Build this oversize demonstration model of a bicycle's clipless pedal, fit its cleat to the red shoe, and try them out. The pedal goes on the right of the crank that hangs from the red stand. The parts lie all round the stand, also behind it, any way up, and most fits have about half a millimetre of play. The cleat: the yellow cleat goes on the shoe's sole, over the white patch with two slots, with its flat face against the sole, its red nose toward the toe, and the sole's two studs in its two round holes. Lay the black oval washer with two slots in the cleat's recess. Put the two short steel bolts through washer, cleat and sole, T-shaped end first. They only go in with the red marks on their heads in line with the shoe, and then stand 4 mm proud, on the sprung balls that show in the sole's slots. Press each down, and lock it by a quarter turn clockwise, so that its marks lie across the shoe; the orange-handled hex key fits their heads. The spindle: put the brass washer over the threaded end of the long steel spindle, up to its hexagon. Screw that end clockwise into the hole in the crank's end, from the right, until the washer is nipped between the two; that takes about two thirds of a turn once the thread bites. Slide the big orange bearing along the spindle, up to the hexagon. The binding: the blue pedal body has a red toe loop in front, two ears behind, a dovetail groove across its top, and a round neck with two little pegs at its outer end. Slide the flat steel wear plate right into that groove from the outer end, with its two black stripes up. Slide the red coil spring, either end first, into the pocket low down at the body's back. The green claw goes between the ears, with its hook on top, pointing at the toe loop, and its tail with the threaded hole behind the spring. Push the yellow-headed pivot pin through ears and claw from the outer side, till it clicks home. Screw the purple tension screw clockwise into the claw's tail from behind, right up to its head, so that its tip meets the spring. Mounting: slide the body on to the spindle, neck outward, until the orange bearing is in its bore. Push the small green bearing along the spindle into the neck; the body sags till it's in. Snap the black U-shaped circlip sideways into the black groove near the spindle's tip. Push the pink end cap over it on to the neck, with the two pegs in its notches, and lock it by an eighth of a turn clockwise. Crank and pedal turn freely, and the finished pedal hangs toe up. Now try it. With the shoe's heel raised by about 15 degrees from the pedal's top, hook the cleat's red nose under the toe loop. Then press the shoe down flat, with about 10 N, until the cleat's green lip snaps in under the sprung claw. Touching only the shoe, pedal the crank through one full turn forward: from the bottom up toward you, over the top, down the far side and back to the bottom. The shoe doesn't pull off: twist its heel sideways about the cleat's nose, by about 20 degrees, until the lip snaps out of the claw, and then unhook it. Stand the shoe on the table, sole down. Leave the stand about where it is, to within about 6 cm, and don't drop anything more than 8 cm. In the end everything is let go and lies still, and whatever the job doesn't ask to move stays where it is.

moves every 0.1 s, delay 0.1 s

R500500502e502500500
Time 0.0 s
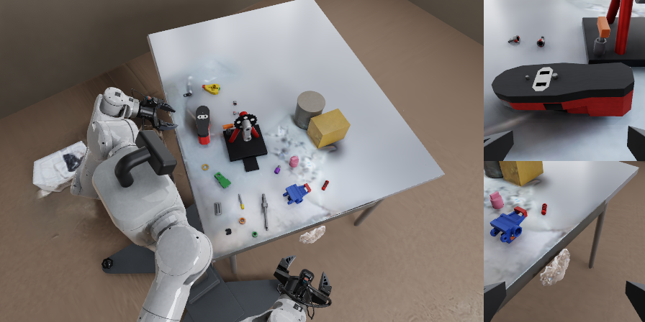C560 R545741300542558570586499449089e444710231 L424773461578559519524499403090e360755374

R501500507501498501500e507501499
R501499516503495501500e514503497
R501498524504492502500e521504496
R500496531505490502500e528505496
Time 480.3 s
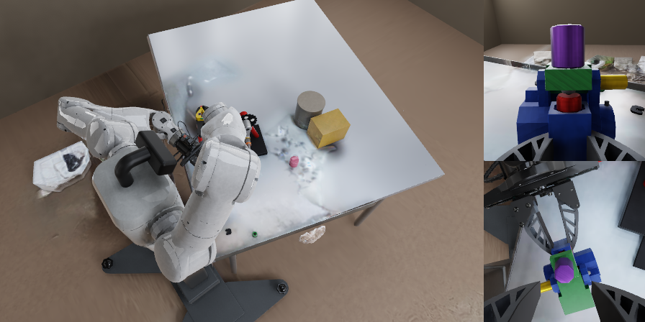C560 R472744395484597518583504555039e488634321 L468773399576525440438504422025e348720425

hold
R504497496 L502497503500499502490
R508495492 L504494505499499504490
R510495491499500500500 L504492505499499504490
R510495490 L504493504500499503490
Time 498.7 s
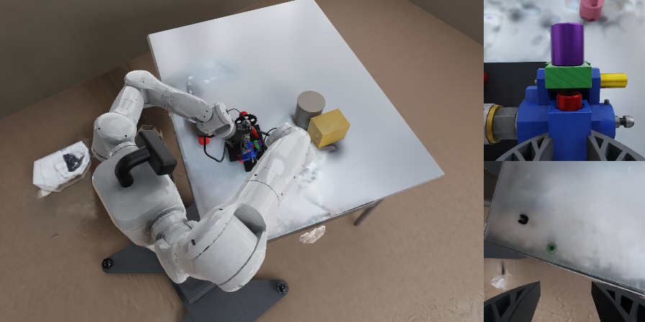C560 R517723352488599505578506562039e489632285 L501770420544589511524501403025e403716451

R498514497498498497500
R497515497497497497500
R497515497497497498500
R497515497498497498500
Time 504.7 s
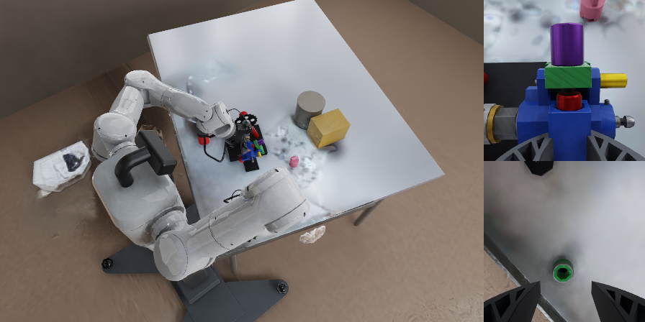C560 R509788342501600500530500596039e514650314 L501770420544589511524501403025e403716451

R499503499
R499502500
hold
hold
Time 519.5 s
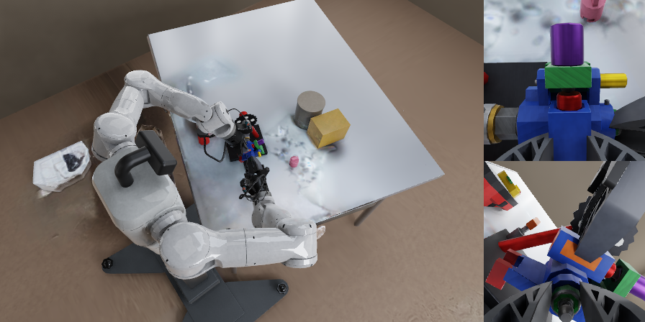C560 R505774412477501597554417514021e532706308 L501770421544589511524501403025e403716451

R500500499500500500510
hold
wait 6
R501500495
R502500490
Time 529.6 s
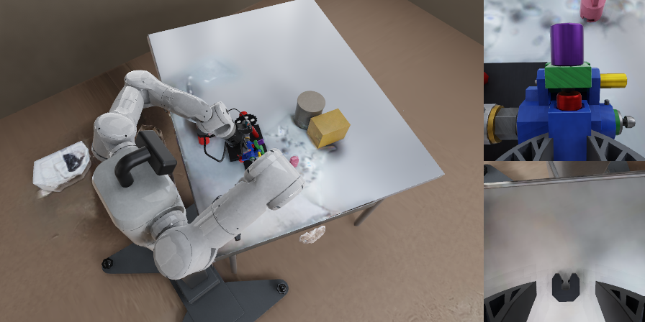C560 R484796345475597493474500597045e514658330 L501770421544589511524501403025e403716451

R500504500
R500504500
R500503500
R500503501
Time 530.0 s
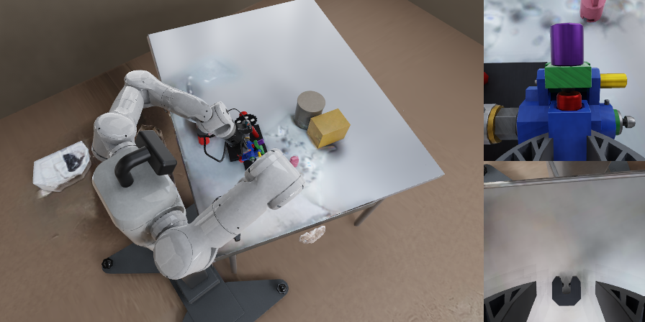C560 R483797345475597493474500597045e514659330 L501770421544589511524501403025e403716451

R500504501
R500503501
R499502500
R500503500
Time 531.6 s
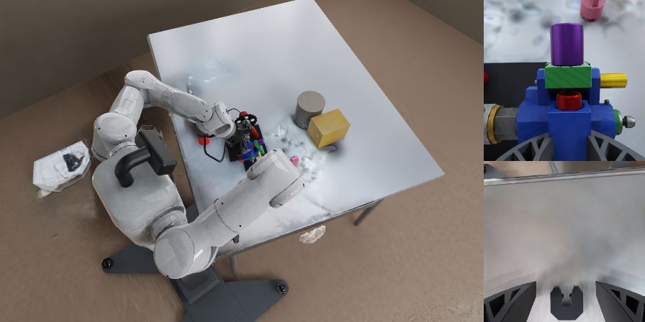C560 R482801345475597493474501597045e516663333 L501770421544589511524501403025e403716451

R501502500
R501502500
R501502501
R500500500
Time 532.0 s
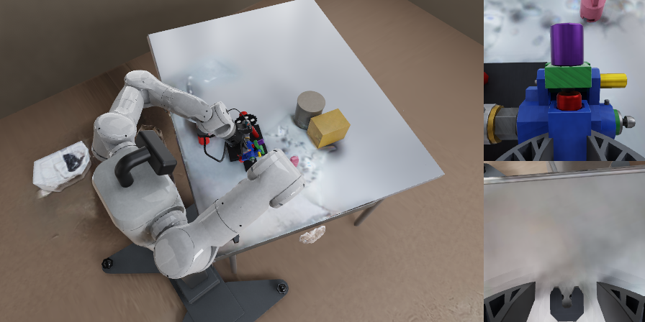C560 R482801345475597493474500596045e516663333 L501770421544589511524501403025e403716451

hold
R500499500
R501498500
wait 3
R500499500500500500460
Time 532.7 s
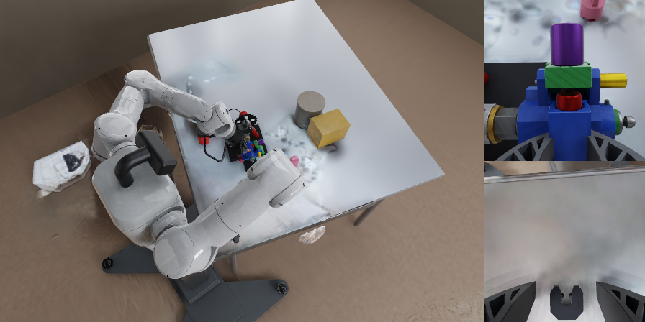C560 R483801345475597493474500596045e516663333 L501770421544589511524501403025e403716451

R500499500500500500460
R500500500500500500470
R499500500500500500479
R499500500500500500479
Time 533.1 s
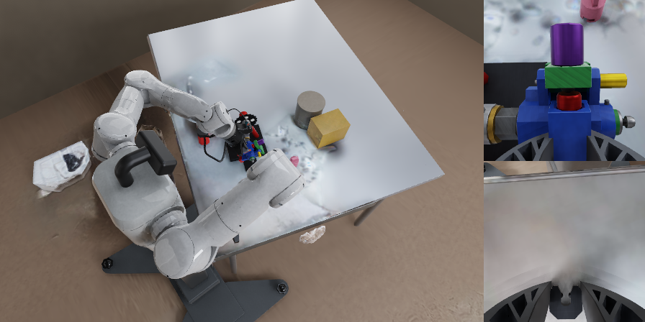C560 R483801345476597493474500596023e515662333 L501770421544589511524501403025e403716451

R500500500500500500479
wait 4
R500495501
R500491501
R502486505504498500490
R503483509507497499490
R505487512508497498490
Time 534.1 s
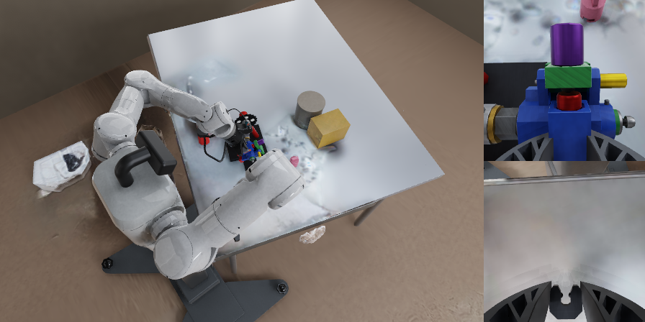C560 R483798346476597494472499596023e515660331 L501770421544589511524501403025e403716451

R505492513509496498490
R506494513509496498490
R505495509507497498490
R505495510507497498490
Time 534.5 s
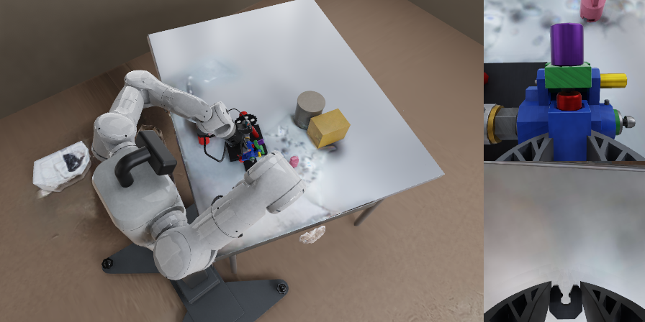C560 R485794351478597505467487593023e514655327 L501770421544589511524501403025e403716451

R505495512509496498490
R506495513509496498490
R505496510507497498490
R506496511508497498490
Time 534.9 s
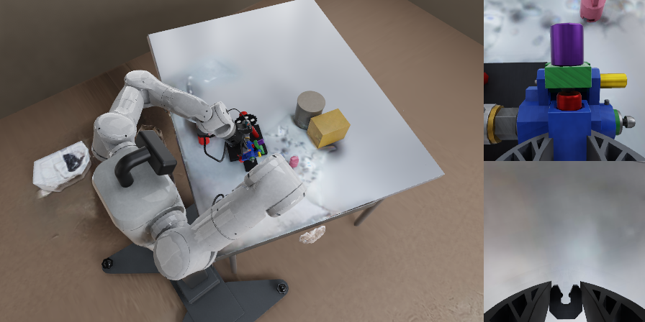C560 R487792356481597517460477589023e514654324 L501770421544589511524501403025e403716451

R505495512509496498490
R506495512509496498490
R505496510508497498490
R506496510508497498490
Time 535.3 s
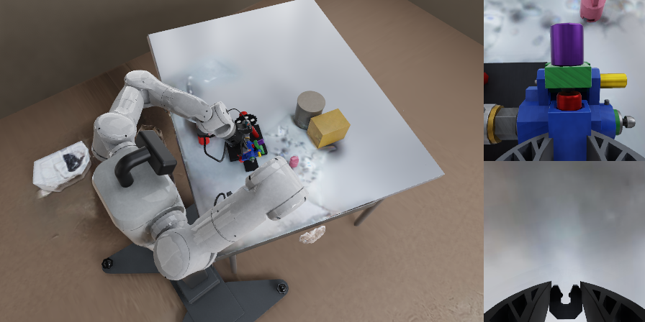C560 R490790361482594528455467583023e515653322 L501770421544589511524501403025e403716451

R505495512509496498490
R506495513509496498490
R505496510507497498490
R506496511508497498490
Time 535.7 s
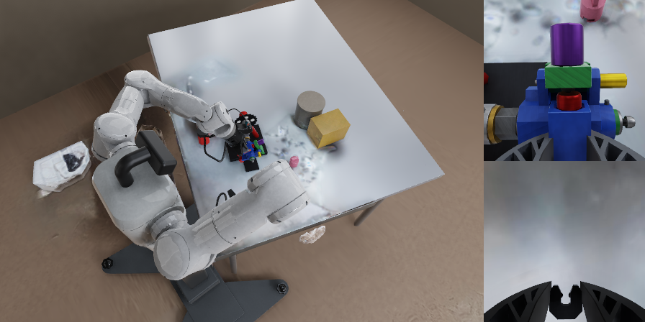C560 R492788366483591538449459575023e516654320 L501770421544589511524501403025e403716451

R506495512509496498490
R507496512509496498490
R506497511508497498490
R506497511508497498490
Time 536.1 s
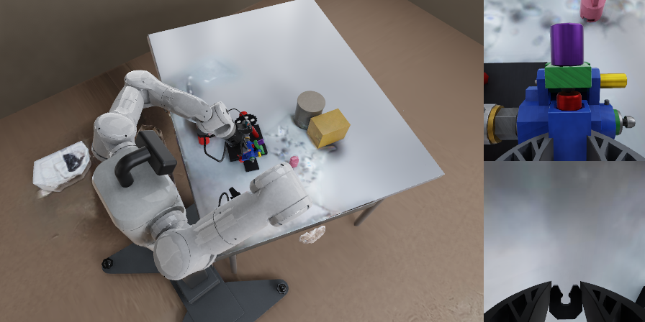C560 R494786371483586549443451566023e517655319 L501770421544589511524501403025e403716451

R505496512508496498490
R506496512508496498490
R506496511508496498490
R506496511508497498490
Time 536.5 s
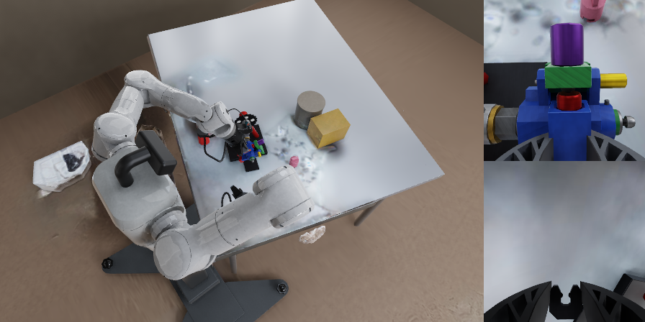C560 R495784376483581557439446558023e518656319 L501770421544589511524501403025e403716451

R506496512509497498490
R506496512509496498490
R506497510507496499490
R506496511508496498490
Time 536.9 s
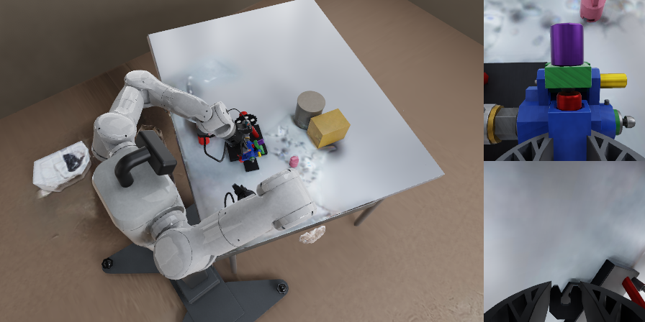C560 R498782381481573566434441546023e520660318 L501770421544589511524501403025e403716451

R507496512509496498490
R506496512509496498490
R506496511508497498490
R505497510508497498490
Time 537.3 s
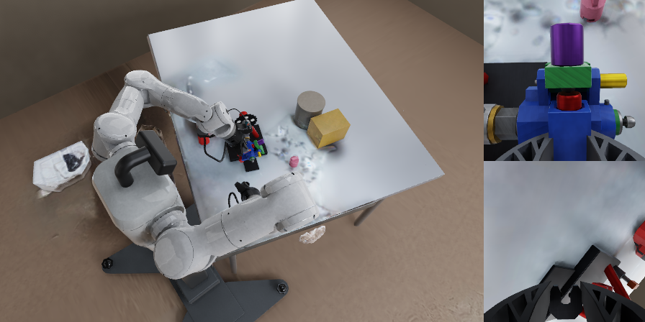C560 R500780386479564574429438534023e522663318 L501770421544589511524501403025e403716451

R506496512509496498490
R506496512509496498490
R506496511507497498490
R505496511507496498490
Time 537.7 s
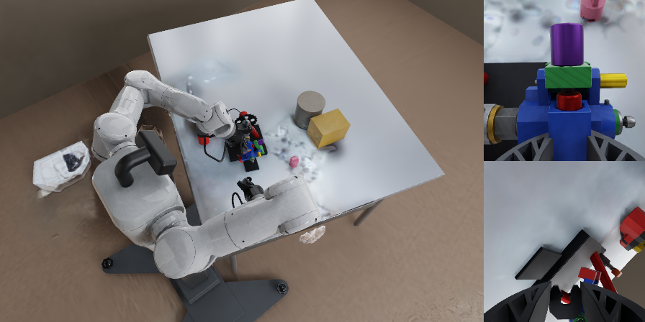C560 R502778391476556580426437522023e524667318 L501770421544589511524501403025e403716451

R506495513509496498490
R507495513510496498490
R505496511508496498490
R505497510507497498490
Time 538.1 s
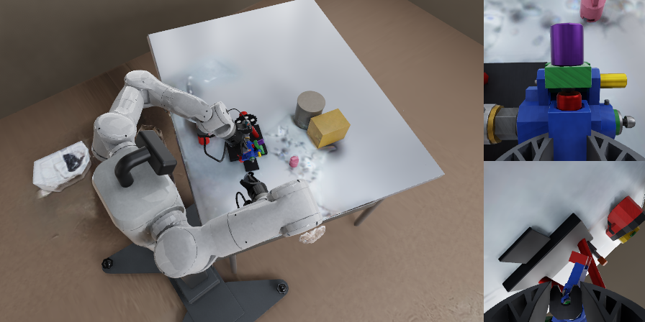C560 R504776396473546584423437510023e526671318 L501770421544589511524501403025e403716451

R504496510508497499490
R504496510507497499490
R504497509506497498490
R504497508506497498490
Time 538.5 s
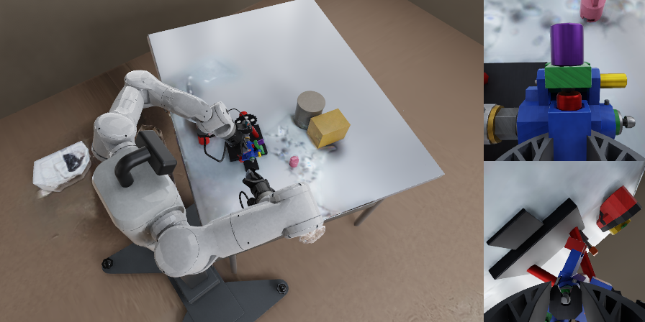C560 R506774399470538587422438500023e528675318 L501770421544589511524501403025e403716451

R503498506504498499490
R502498505504498499490
R501497506504498499490
R502498505504498500490
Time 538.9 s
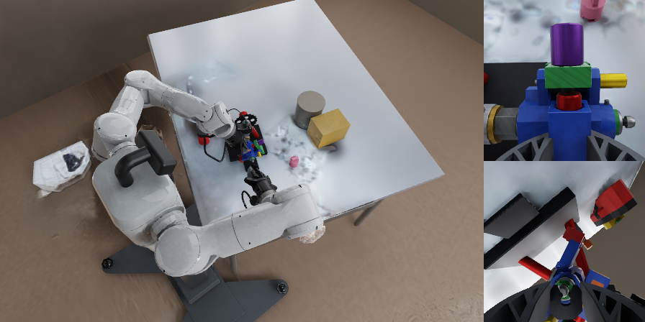C560 R507774402468533589421440494023e528678319 L501770421544589511524501403025e403716451

R502497505504498499490
R503499504503499499490
R501498504503499499490
R501498504503499500490
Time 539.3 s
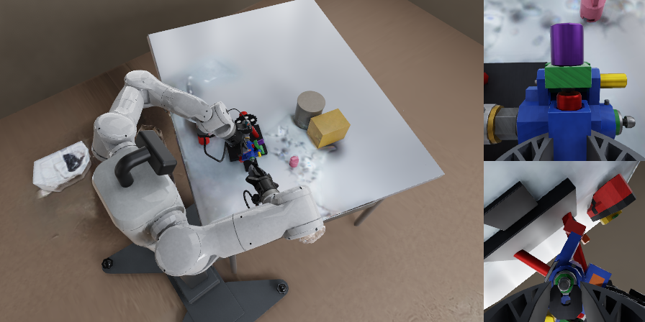C560 R508773404466529589420441489023e529680319 L501770421544589511524501403025e403716451

R501498504503498500490
R501499503
R501499503502499499490
R500499503
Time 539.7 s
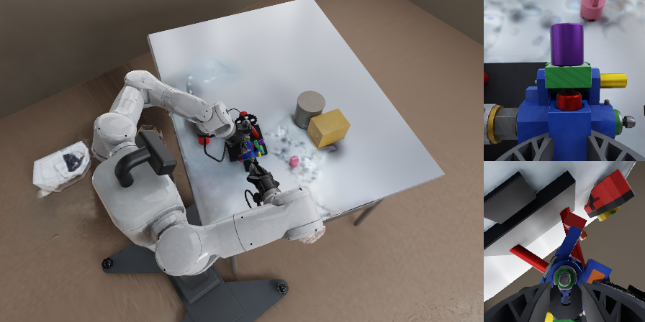C560 R509772405465527590420442486023e529682319 L501770421544589511524501403025e403716451

R500499503502499500490
R500499503503498500490
R501499503503498499490
R502499503
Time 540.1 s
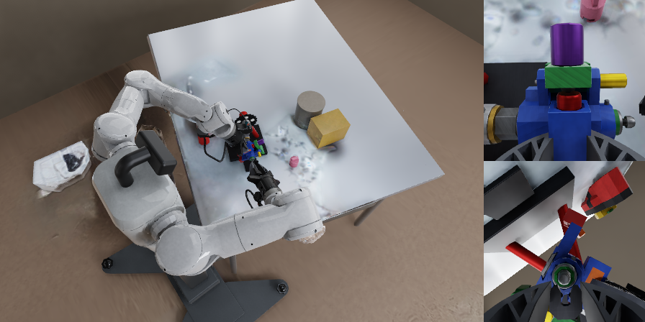C560 R509772406464524590420443483023e530684319 L501770421544589511524501403025e403716451

R501498503502499500490
R500498503503499500490e502506496
hold
hold
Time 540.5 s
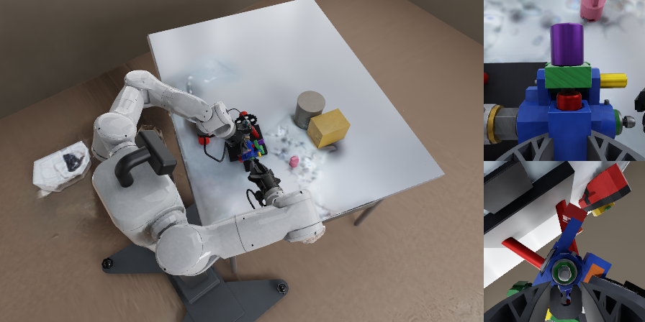C560 R509771407463521590420444480023e530685319 L501770421544589511524501403025e403716451

hold
hold
R500501502
R499501503
R498501503
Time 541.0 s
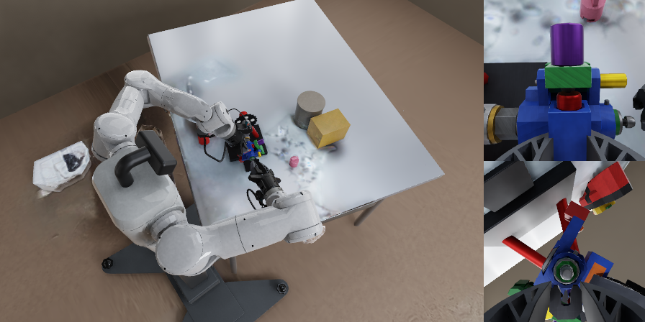C560 R510771408463521590420444480023e530686319 L501770421544589511524501403025e403716451

R498500502
R499500503499499499490
R499500504
R499500504
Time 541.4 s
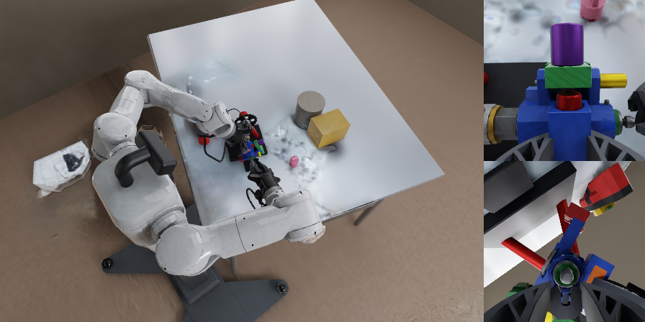C560 R509772408463522590420444480023e530686319 L501770421544589511524501403025e403716451

R498500503
R498500503
R498501502
R499501502
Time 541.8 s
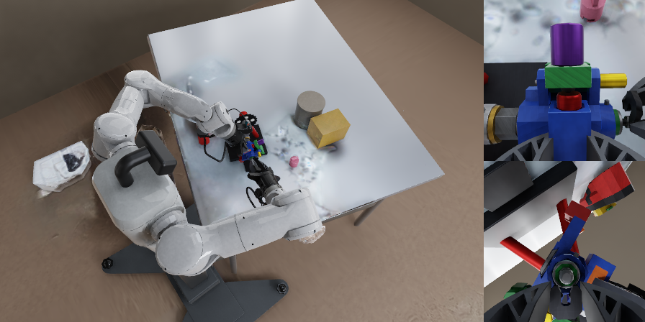C560 R509771410462522590419445480023e530686320 L501770421544589511524501403025e403716451

R499501503
R499501502
hold
hold
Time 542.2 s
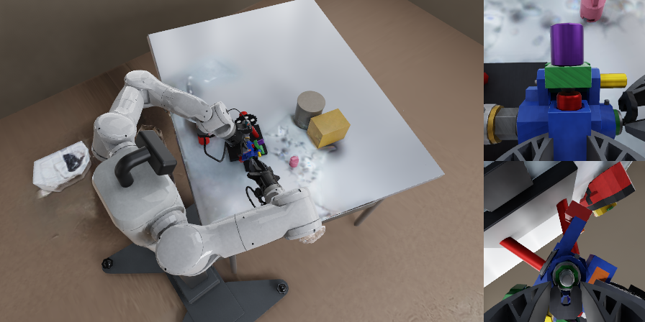C560 R508772410462522590419444480023e530686321 L501770421544589511524501403025e403716451

hold
R499501500
R498502500
R498502500
R499502500
R499502500
R499502500
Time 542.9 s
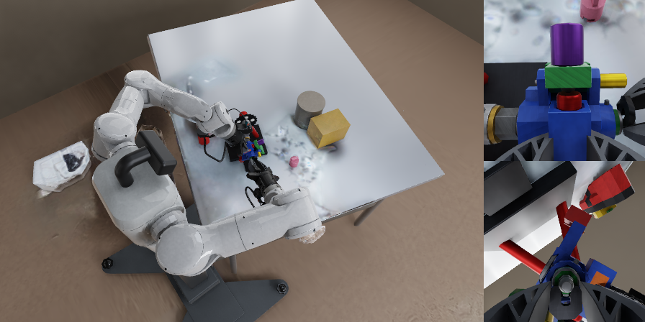C560 R508772410462522590420444480023e529686321 L501770421544589511524501403025e403716451

R499502499
R499502499
R498503499
R498503499
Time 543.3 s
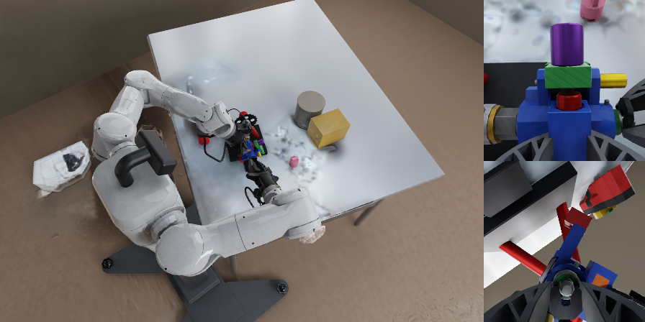C560 R507773410462522590419444480023e529687321 L501770421544589511524501403025e403716451

R498503499
R498503499
R498504499e502505495
R498504499e502505495
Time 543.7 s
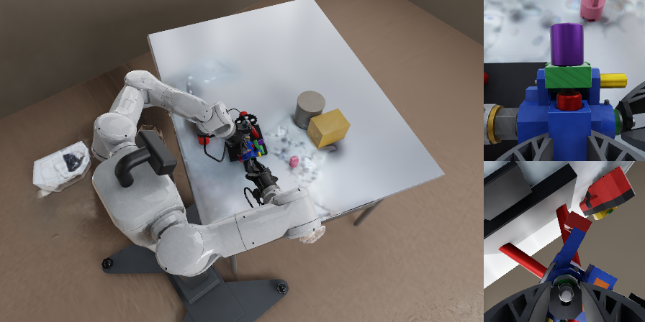C560 R507774410462522590419444480023e530688322 L501770421544589511524501403025e403716451

R499502499
R500501500
R499502499
R499502499
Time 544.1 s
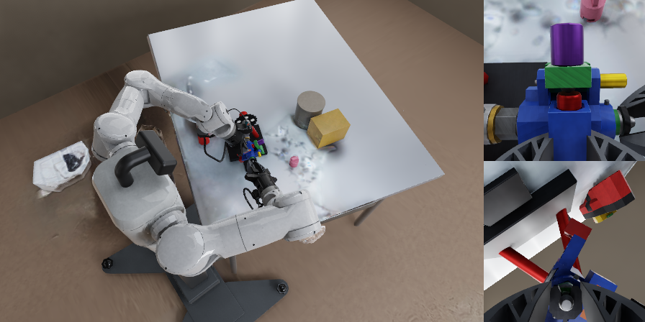C560 R506775410462522590419444480023e530689321 L501770421544589511524501403025e403716451

R499502499
R499502499
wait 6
R500501499500500500514
R500501499500500500510
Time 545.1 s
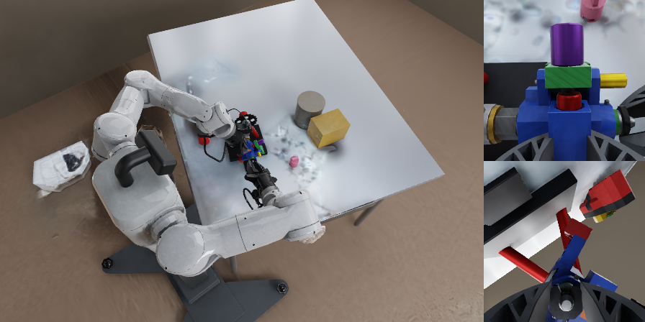C560 R506775410462522590419444480023e530689321 L501770421544589511524501403025e403716451

R499501499500500500507
hold
hold
hold
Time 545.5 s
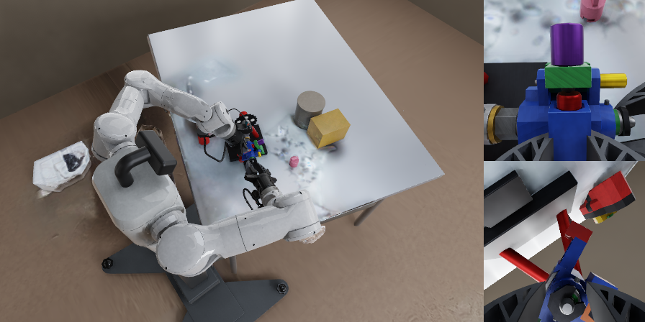C560 R506775410462522590419444480032e530690321 L501770421544589511524501403025e403716451

hold
hold
hold
hold
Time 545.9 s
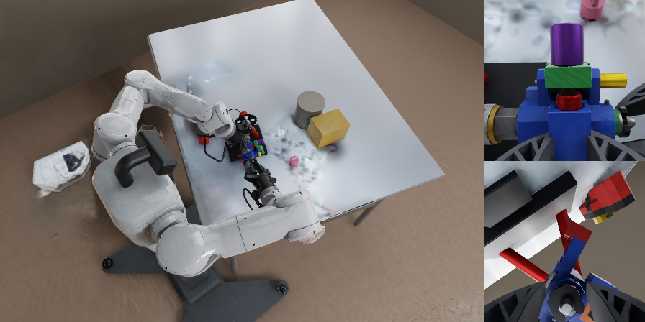C560 R506775410462522590419444480032e530689320 L501770421544589511524501403025e403716451

R503499495
R505498491
R506496488
R505495488
R506496487
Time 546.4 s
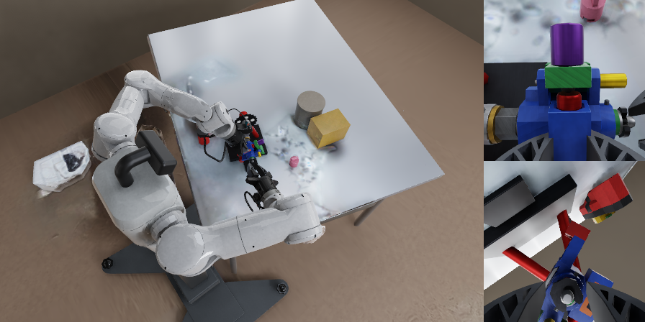C560 R507775406462522590419444480032e531688318 L501770421544589511524501403025e403716451

R506496487
R506496489
R507496489499501500500
R508497489498501499500
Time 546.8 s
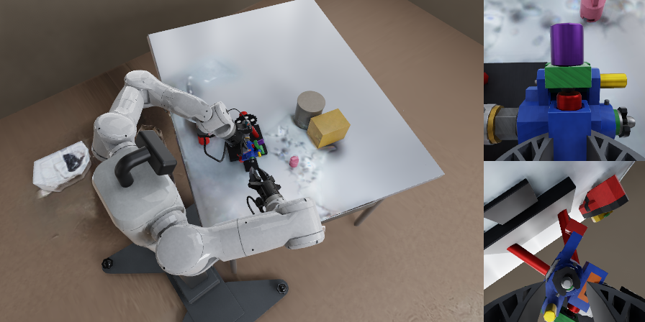C560 R510774401463522590419444480032e531686314 L501770421544589511524501403025e403716451

R508497488
R508497489498501499500e501494485
R511500495495504498529e500490490
R514501502493506498529
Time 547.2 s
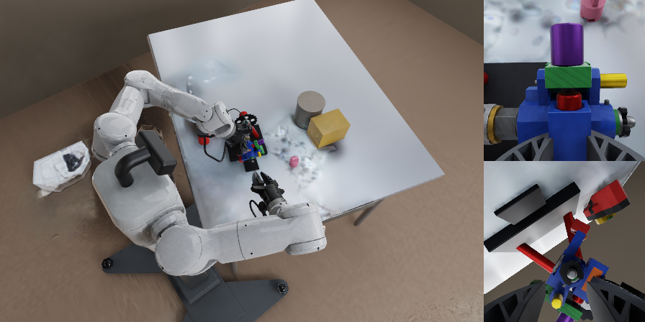C560 R513773397465526590418445484037e531683311 L501770421544589511524501403025e403716451

R513502504493506497517
R512503506493505497500
R510504508492505497500
R510504509492505496500
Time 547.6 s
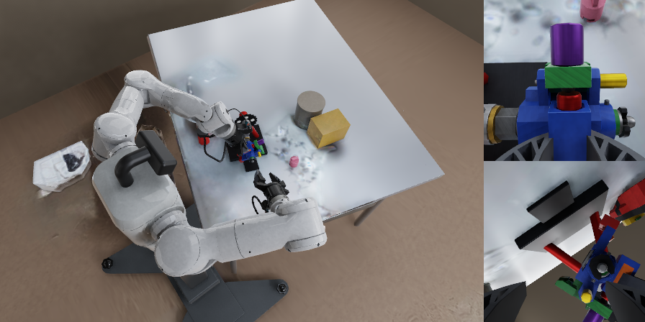C560 R519775398474537589415448497060e530678312 L501770421544589511524501403025e403716451

R508503507493504497500
R509503507494505497500
R510504508493505497500
R509504509492505497500
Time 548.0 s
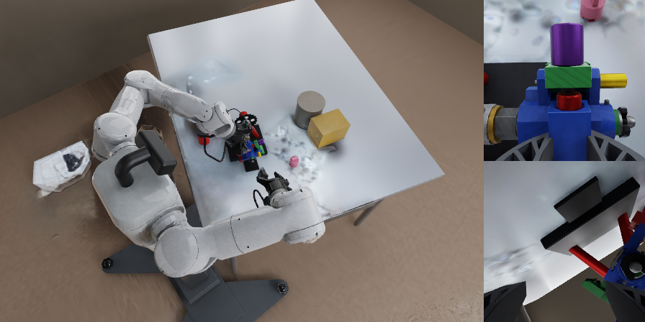C560 R524777401484548586413452510060e528674315 L501770421544589511524501403025e403716451

R508502509494505497500
R507503509494504497500
R509504509492505497500
R511502510492505497500
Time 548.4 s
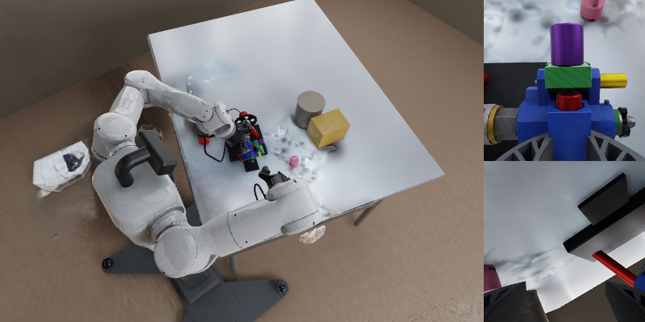C560 R528779404493557582412458522060e525670320 L501770421544589511524501403025e403716451

R509501510494504497500
R510502510494504497500
R510503509493505497500
R511502510493506496500
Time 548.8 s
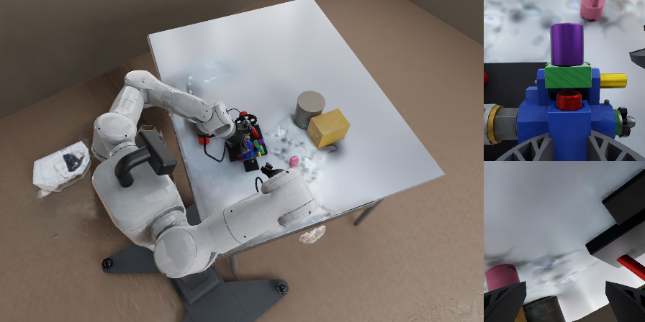C560 R532781407501566575413464533060e523668324 L501770421544589511524501403025e403716451

R509502510494504497500
R509502510494504497500
R511503510493505496500
R510503511493505496500
